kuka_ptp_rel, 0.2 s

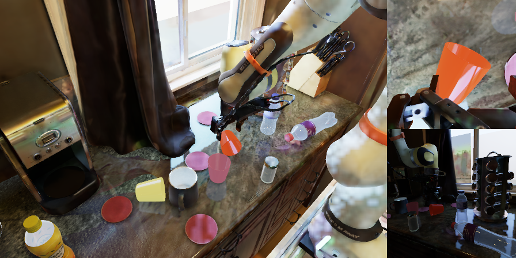R joints -29 3 24 -147 -2 149 6, 435 -29 85, -5 2 -100, 16 99 2, 88. Camera -7 548 749, 55 -50 -66, -67 -74 0

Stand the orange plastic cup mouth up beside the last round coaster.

PTP_REL {A1 0.24, A2 -1.40, A3 0.39, A4 -2.07, A5 -0.22, A6 2.28, A7 9.99}
GRIP(87.7)
